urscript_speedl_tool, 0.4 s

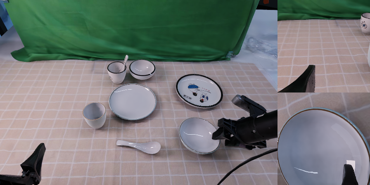R 267 465 253, -33 91 24, 89 39 -25, 41. L -253 365 166, 6 25 97, 100 -2 -6, 99. Camera 518, 2 73 68, 100 -3 0

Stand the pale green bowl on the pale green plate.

speedl(in_tool([0.001, -0.001, 0.015, 0.00, 0.01, 0.00]), a=5) # right
rq_move(255) # right
speedl(in_tool([0.000, 0.000, 0.000, 0.00, 0.00, 0.00]), a=5) # left
rq_move(0) # left
